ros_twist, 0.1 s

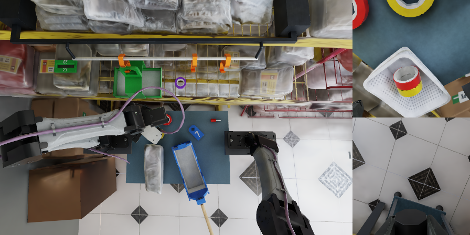R -483 -176 101, -25 -9 -96, -33 94 -1, 22. L 66 153 44, 7 12 -99, -81 59 1, 88. Camera 0 -4 775, 13 2 -99, 1 -100 -2

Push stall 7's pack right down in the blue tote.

right_twist: {linear: {x: 0.000, y: 0.000, z: 0.000}, angular: {x: 0.00, y: 0.00, z: 0.00}}
right_gripper: {position: 0.020}
left_twist: {linear: {x: -0.221, y: -0.077, z: 0.130}, angular: {x: -0.26, y: 0.34, z: -1.27}}
left_gripper: {position: 0.089}
